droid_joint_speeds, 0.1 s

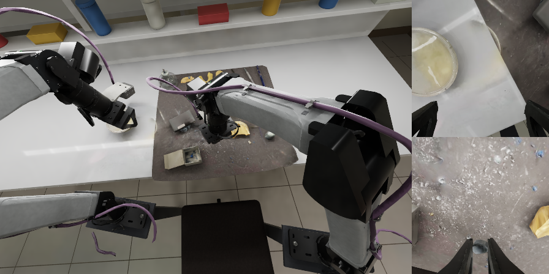R joints 50 129 105 -66 0 11, 280 22 51, 0 0 -100, 63 -78 0, 13. L joints 7 83 64 -62 4 22, 274 331 138, 16 -5 -99, -28 -96 0, 79. Camera 55 -5 557, 41 12 -91, 15 -99 -7

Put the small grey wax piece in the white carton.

[0.30, 0.05, 0.15, -0.01, 0.06, 0.57, 0.92, 0.00, 0.00, 0.00, 0.00, 0.00, 0.00, 0.10]
